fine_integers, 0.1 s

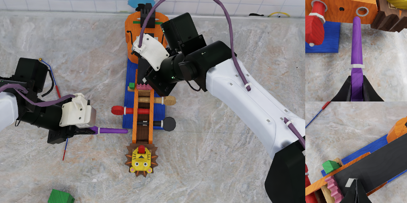R 432 6 152, 31 52 -80, 86 -52 0, 0. L 312 145 99, 2 -71 -70, -100 1 -4, 11. Camera 1 8 841, 47 -2 -88, 1 -100 2
43173,632,15224,-23634,-13304,-7940,0,31164,14460,9933,17416,-17868,7673,1076

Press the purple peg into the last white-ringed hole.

41785,-521,12840,-23879,-13317,-7407,0,30770,14350,9584,17335,-17680,7469,0
